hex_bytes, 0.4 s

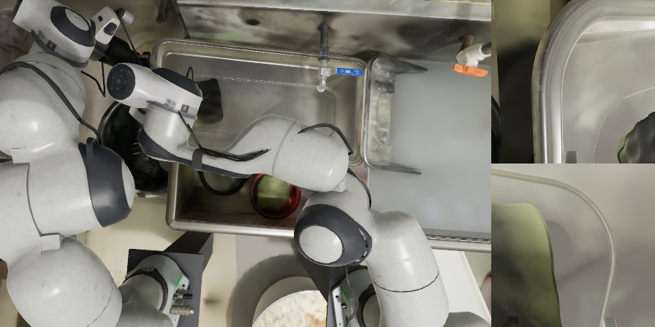R -179 918 240, 16 98 15, -98 18 -11, 55. L -266 895 319, 58 81 -11, 81 -58 -5, 16. Camera 1222, 0 100 5, 100 0 0

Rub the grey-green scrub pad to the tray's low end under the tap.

88A67A8807FF7E07EB601800800800800800800FFD
